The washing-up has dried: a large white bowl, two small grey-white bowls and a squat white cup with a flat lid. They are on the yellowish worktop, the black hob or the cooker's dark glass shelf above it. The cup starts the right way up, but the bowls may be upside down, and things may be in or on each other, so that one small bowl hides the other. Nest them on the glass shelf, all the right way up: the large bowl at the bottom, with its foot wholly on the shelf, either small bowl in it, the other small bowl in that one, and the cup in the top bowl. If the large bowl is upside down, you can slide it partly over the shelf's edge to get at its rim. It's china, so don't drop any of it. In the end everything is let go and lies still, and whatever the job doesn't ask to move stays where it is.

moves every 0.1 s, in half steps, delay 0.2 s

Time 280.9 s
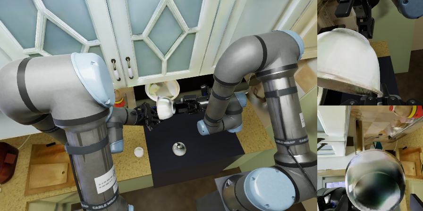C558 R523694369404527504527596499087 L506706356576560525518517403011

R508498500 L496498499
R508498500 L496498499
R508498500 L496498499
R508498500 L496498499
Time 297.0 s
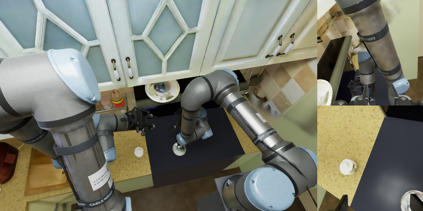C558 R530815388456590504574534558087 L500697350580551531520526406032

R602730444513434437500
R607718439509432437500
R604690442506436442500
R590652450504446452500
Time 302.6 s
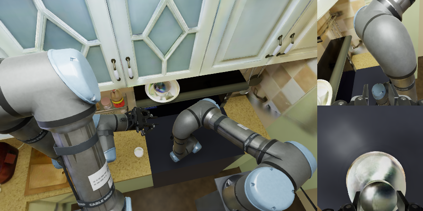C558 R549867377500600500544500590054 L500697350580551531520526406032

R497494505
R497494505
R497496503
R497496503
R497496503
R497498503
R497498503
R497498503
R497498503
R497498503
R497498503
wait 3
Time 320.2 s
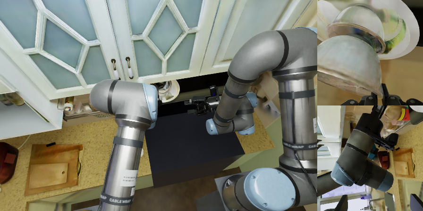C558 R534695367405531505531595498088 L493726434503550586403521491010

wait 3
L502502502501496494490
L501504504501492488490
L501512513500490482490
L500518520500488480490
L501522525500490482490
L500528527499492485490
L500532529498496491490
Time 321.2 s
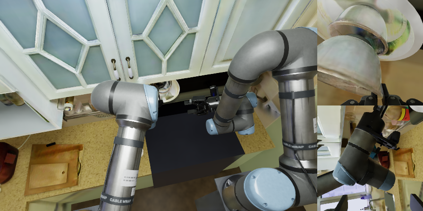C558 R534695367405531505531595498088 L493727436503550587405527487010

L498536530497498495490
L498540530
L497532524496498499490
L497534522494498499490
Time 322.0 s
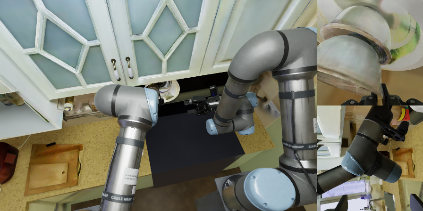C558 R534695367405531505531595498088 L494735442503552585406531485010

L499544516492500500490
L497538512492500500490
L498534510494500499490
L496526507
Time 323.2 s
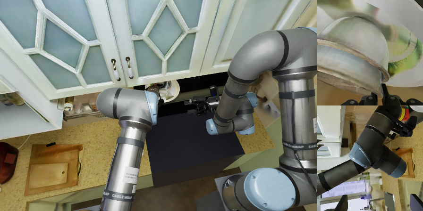C558 R534695367405531505531595498088 L494743445503556583406530483010

L498500502498498500522
L498500502500498500519
hold
L498496502
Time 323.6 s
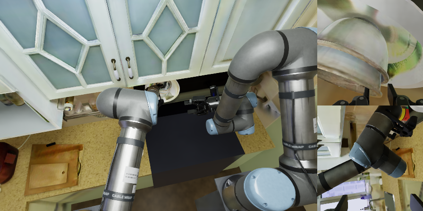C558 R534695367405531505531595498088 L494744445503557582406530483032

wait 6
L500492490
L500486480
L498486479
L500482473
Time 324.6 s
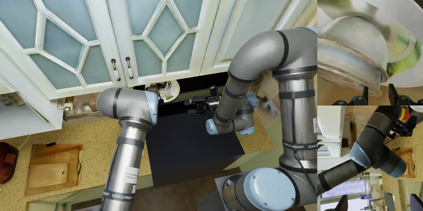C558 R534695367405531505531595498088 L493743444503557582406530483032

L498478469
L499476465
L498474463
L499476467
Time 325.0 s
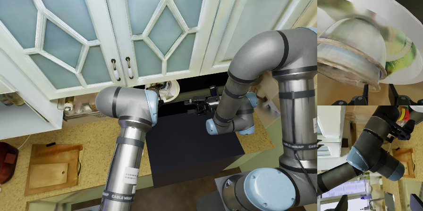C558 R534695367405531505531595498088 L493741441503556582406530483032

L499476467
L499476465
L498480471
L498486479
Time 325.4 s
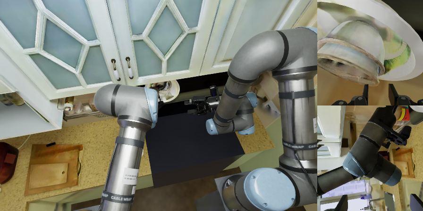C558 R534695367405531505531595498088 L493738437503556582406530483032

L499490487
L499494494
L501498496
L500498498
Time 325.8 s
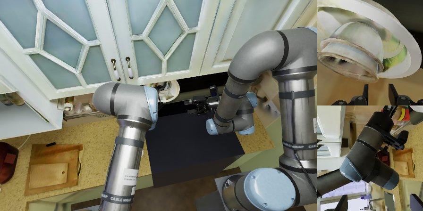C558 R534695367405531505531595498088 L493736434503556582406530483032

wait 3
L491506494497502503500
L469524475494508511500
L437548448487514522500
L405572418480522535500
L381588389477528542500
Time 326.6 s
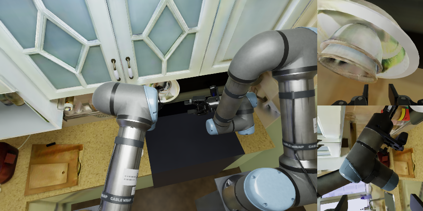C558 R534695367405531505531595498088 L491738432503558582405527484032

L371592368474532548500
L373588358474534546500
L389576366475532540500
L415556392479526530500
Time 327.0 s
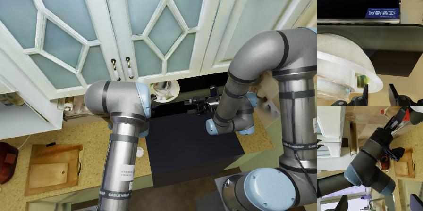C558 R534695367405531505531595498088 L477748419501566575401509493032

L444536427486518519500
L466520456491510512500
L482510478496506507500
L490504490
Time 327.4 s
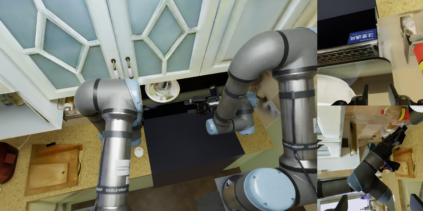C558 R534695367405531505531595498088 L468754407500572570400497503032

L495502495
L497502497
hold
hold
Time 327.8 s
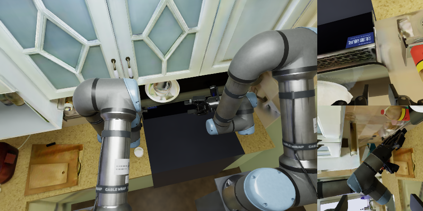C558 R534695367405531505531595498088 L467755406499572569400495504032

hold
hold
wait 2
L500506500
L496520501496504501500
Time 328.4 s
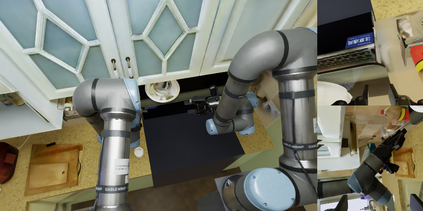C558 R534695367405531505531595498088 L467755405499572569400495504032

L487544503491510502500
L479574504487518505500
L469606504482524508500
L459636499478532510500
L452662494475538511500
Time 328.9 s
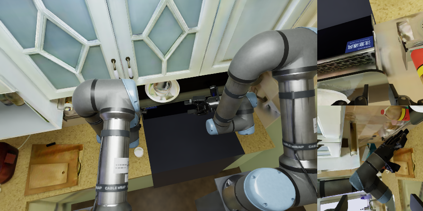C558 R534695367405531505531595498088 L465761405501575566401493509032

L446686484474546509500
L442704475472552506500
L440718463473556502500
L439726450474560498500
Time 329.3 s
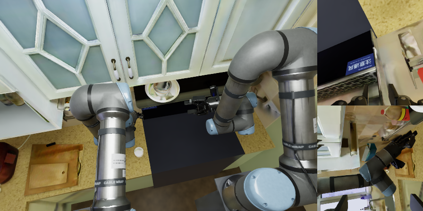C558 R534695367405531505531595498088 L459781404508582557404491526032

L442730437477562493500
L446728425482564490500
L451724414487564483500
L459714405494562478500
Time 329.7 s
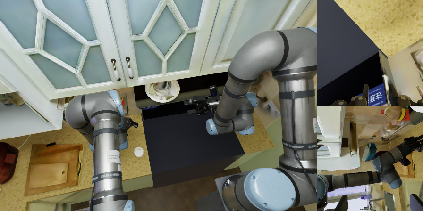C558 R534695367405531505531595498088 L452809398521587544414496550032

L466702399499558475500
L475688395506554471500
L484670394513550470500
L491654396517544467500
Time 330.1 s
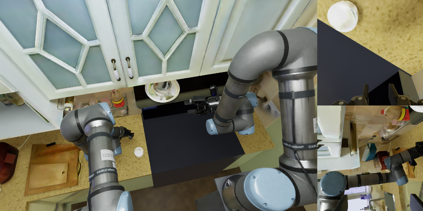C558 R534695367405531505531595498088 L446835387539586533429505571032

L499634400523538468500
L504616407525532469500
L508600416527528471500
L510582424528522473500
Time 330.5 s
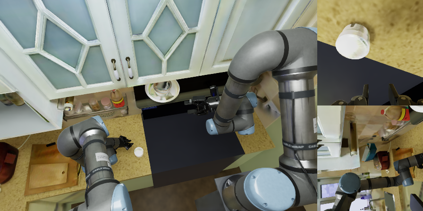C558 R534695367405531505531595498088 L446853374556577530444508583032

L512568435527516477500
L511554447525512481500
L509540459519508486500
L506526473515506489500
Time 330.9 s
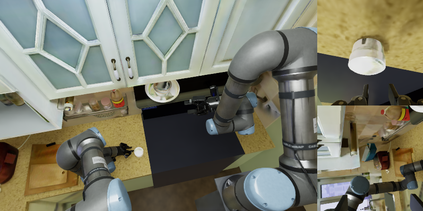C558 R534695367405531505531595498088 L447863365567567533453504588032

L504516482509504494500
L502508492507502495500
L500504498
hold
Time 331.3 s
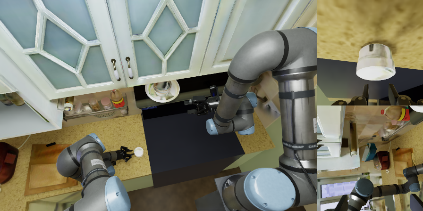C558 R534695367405531505531595498088 L448866361570562535455501589032

hold
hold
hold
hold
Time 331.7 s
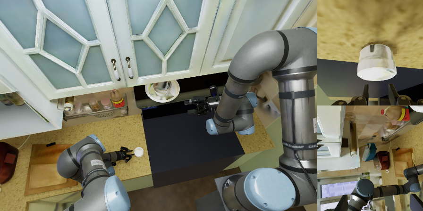C558 R534695367405531505531595498088 L448867361570561536455500589032

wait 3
L505504503500500502540
L511510504500500502540
L518518510500500502540
L526526512498500502540
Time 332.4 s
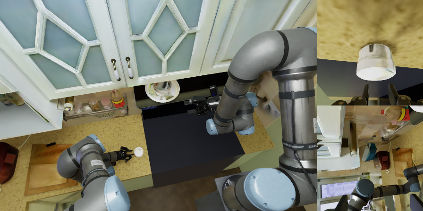C558 R534695367405531505531595498088 L448867362570561536455500589032

L530530514498500500540
L524524511498500500532
L526524512500500500517
L528524512500500500515
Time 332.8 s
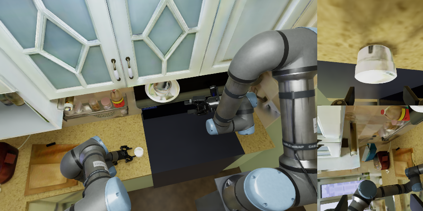C558 R534695367405531505531595498088 L450870363570562536455500589072

L528524512500500500512
L532526513
L532528513
L530524511
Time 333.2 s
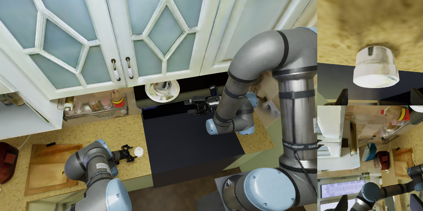C558 R534695367405531505531595498088 L453872365570562536455500589088

L529524510
L527522510
L525520509
L523518509
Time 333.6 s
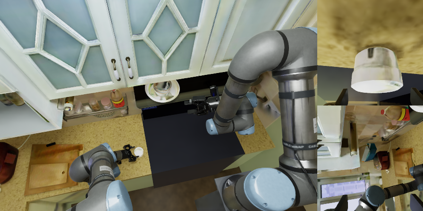C558 R534695367405531505531595498088 L457875366570562536455500589088

L523518509
L517514506
L515510505
L512508503
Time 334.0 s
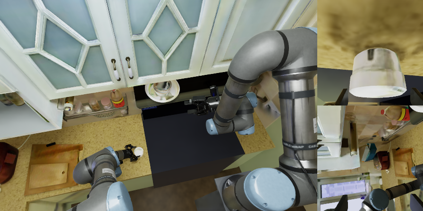C558 R534695367405531505531595498088 L459878368570562536455500589088

L508506502
L506504499
L504502499
L504502499
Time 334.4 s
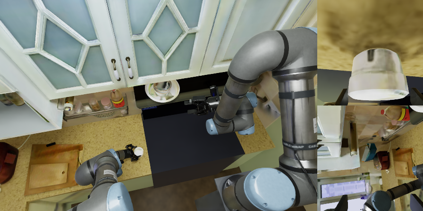C558 R534695367405531505531595498088 L460878368570562536455500589088

hold
hold
L502500498500500500460
L502500498500500500460
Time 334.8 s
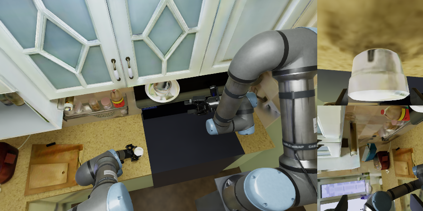C558 R534695367405531505531595498088 L460878368570562536455500589088

L502500498500500500460
hold
L502500498500500500460
L502500498500500500460
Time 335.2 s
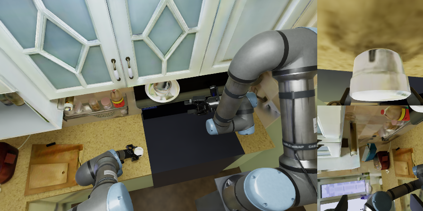C558 R534695367405531505531595498088 L460878368570562536455500589079

L500500498500500500460
L500500498500500500460
hold
hold
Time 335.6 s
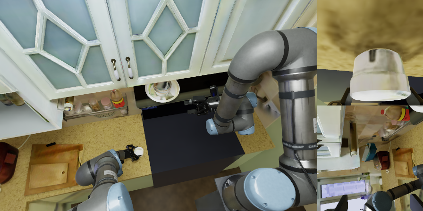C558 R534695367405531505531595498088 L461878368570562536455500589079

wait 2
L498488502
L498476502
L497474503
L497466505
L497460503
L497466503
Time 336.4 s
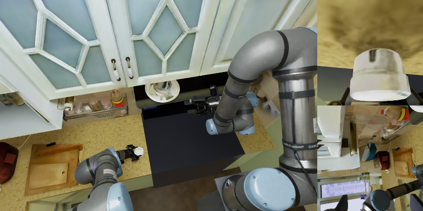C558 R534695367405531505531595498088 L461876368570562536455500589079

L497474503
L497484503
L497490503
L497494503
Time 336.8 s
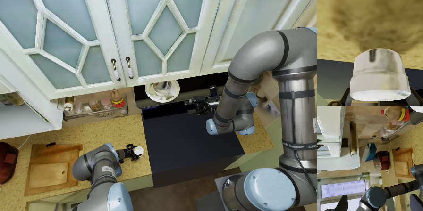C558 R534695367405531505531595498088 L461873368570562536455500589079

L497496503
L497498503
L497498503
L497498503
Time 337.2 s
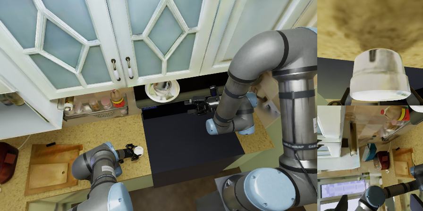C558 R534695367405531505531595498088 L461872367570562536455500589079

L499498504
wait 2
L499498506500500502490
L501492515497500505490
L502480527491500512490
L507466544488500520490
L513444564484498529490
L521420584482494537490
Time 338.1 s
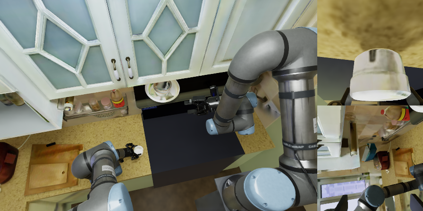C558 R534695367405531505531595498088 L461871370568565534455501589079

L529390602484488546490
L542356617487480550490
L557318627493472554490
L575278628501464553490
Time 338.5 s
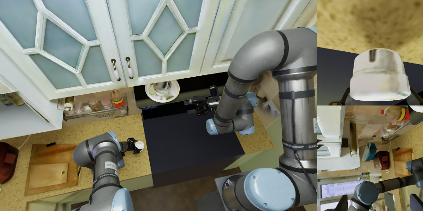C558 R534695367405531505531595498088 L463861380556577531452500588079

L563316599506470540490
L577284592513464535490
L591252581522460531490
L577296561520466523490
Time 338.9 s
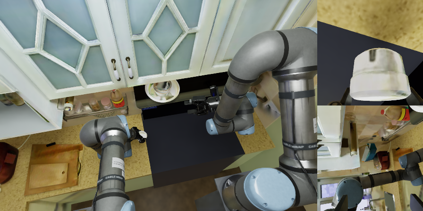C558 R534695367405531505531595498088 L470838394534587536442489581079

L593256553528460520490
L605224537535456516490
L587274525530464511490
L598240511536460506490
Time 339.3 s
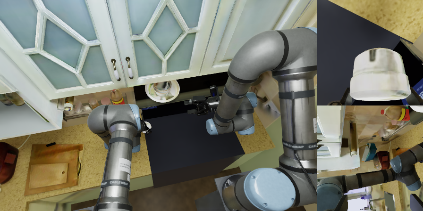C558 R534695367405531505531595498088 L481811402519586548432476569079

L571306501528470502490
L581274486533466497490
L586248469539462492490
L570294470532470493490
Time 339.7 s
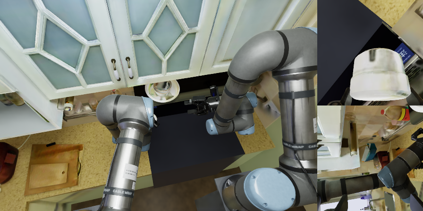C558 R534695367405531505531595498088 L491783403508579561424465554079

L571276456535468489490
L565280444536470485490
L560284437536470483490
L552306439532474482490
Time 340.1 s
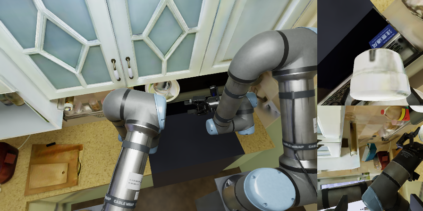C558 R534695367405531505531595498088 L500756399501569573416461538079

L539350449526480485490
L526402465517488489490
L515442479511492494490
L508470490507496497490
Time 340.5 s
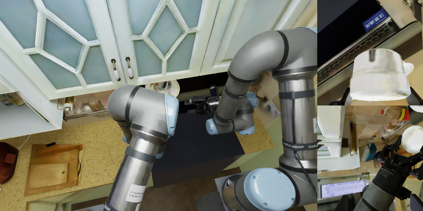C558 R534695367405531505531595498088 L506735392498559581410463524079

L503484495
L502492498
L502496500
hold
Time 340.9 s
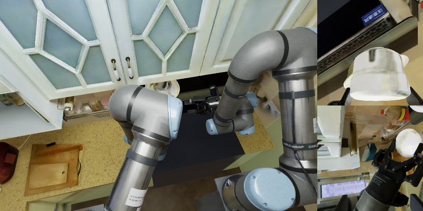C558 R534695367405531505531595498088 L506731391497557582409464522079

hold
L504496519501498494490
L510492570504490480490
L514482636509478465490
L512468701515468448490
L508454741517462438490
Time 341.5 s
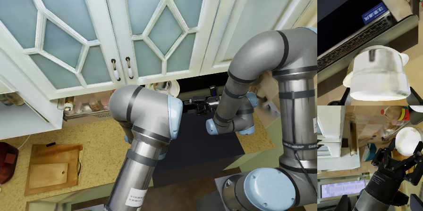C558 R534695367405531505531595498088 L507730395498556583407467519079

L501444744518462436490
L497446704516470446490
L494460642510480461490
L496476585507488477490
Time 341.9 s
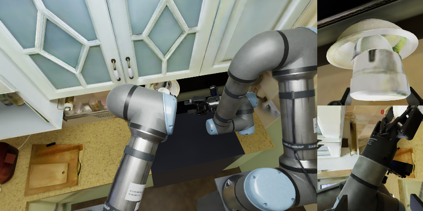C558 R534695367405531505531595498088 L509725423498550586401490503079

L497488544503494488490
L497496522501496494490
L498500510
L499502506
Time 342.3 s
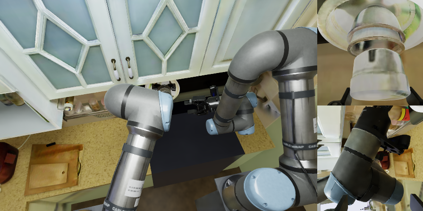C558 R534695367405531505531595498088 L508721433498548588400500498079

L497504503
L498504502
L498506502
L498506500
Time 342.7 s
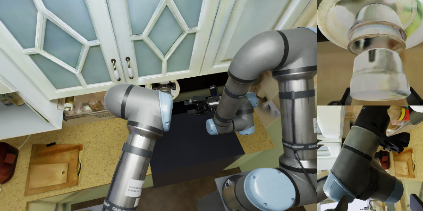C558 R534695367405531505531595498088 L508721433498548588400501497079

L498504500
L498504500
L498504500
L498504500
L498504500
L498510510
L496516520
L497516524
L498522528
L500526531
L499530533498502502490
L499532535
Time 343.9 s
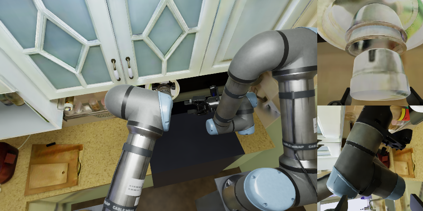C558 R534695367405531505531595498088 L508723436498548588400501497079

L500528529
L500530527496500501490
L501532525494500501490
L499536524492500500490
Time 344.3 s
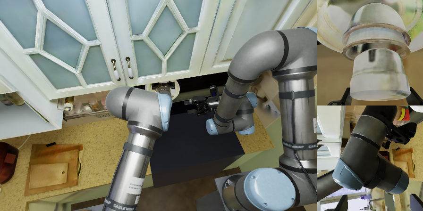C558 R534695367405531505531595498088 L508727440498549587400500498079

L498540526490500500490
L500532520492500498490
L500534520490500500490
L500536518490500500490
